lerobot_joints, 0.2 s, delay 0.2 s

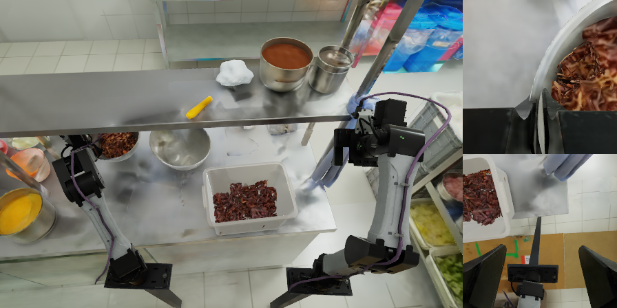R joints -10 85 111 -87 -6 -9, 277 -339 450, 51 1 -86, 0 -100 -2, 87. L joints 33 136 90 4 -2 -23, 496 608 110, 60 43 -67, 74 -62 27, 4. Camera -162 16 1117, 56 -1 -83, 2 -100 3
{"right_j1.pos": -10.2, "right_j2.pos": 84.7, "right_j3.pos": 111.5, "right_j4.pos": -86.6, "right_j5.pos": -6.0, "right_j6.pos": -8.8, "right_grip.pos": 100, "left_j1.pos": 32.6, "left_j2.pos": 136.2, "left_j3.pos": 90.1, "left_j4.pos": 4.1, "left_j5.pos": -2.2, "left_j6.pos": -23.0, "left_grip.pos": 5}

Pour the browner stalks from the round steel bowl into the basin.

{"right_j1.pos": -10.2, "right_j2.pos": 84.7, "right_j3.pos": 111.5, "right_j4.pos": -86.6, "right_j5.pos": -6.0, "right_j6.pos": -8.8, "right_grip.pos": 100, "left_j1.pos": 28.7, "left_j2.pos": 128.5, "left_j3.pos": 85.8, "left_j4.pos": 11.7, "left_j5.pos": -2.5, "left_j6.pos": -27.8, "left_grip.pos": 0}
